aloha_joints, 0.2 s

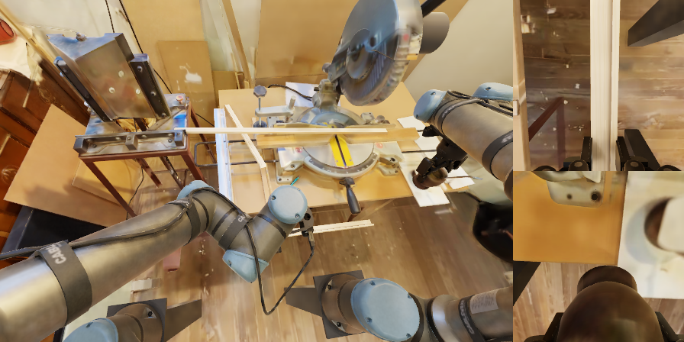R joints -117 -104 -105 -78 81 -30, 329 -677 121, -31 -2 -95, 7 -100 0, 74. L joints -136 -98 -126 -46 91 44, 215 -101 66, 0 -1 -100, -100 0 0, 22. Camera 78 -1 775, 46 -11 -88, -13 -99 5
[-2.366, -1.708, -2.196, -0.810, 1.592, 0.768, 0.25, -2.050, -1.808, -1.836, -1.366, 1.406, -0.529, 0.84]

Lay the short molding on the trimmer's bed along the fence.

[-2.192, -1.478, -2.321, -0.913, 1.593, 0.941, 0.00, -1.985, -1.718, -1.923, -1.382, 1.427, -0.464, 0.38]
